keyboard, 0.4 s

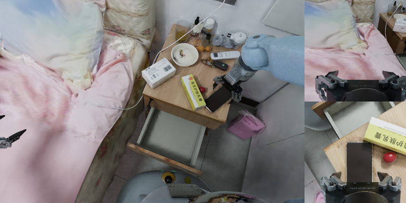R 301 779 342, -7 100 -6, -62 0 78, 87. L -487 670 193, 42 59 69, 86 -2 -50, 104. Camera 807, 0 93 38, 100 0 0

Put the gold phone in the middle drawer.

R> f10
